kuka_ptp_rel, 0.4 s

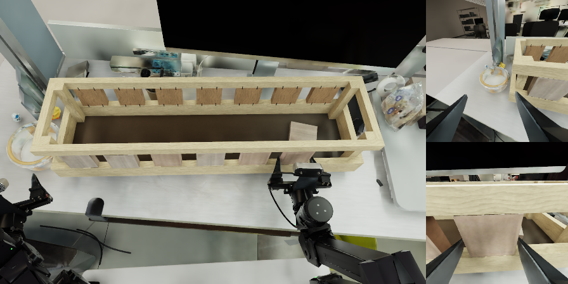R joints 15 78 8 65 14 1, 345 -253 128, 99 3 -10, 2 -100 0, 87. L joints 54 36 18 3 34 8, 238 461 186, 92 31 -25, 32 -95 -1, 86. Camera 0 -2 892, 46 -2 -89, 1 -100 3

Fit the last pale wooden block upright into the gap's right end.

R: PTP_REL {A1 0.56, A2 -2.52, A3 -0.65, A4 -1.92, A5 0.66, A6 0.06}
R: GRIP(86.8)
L: GRIP(86.8)
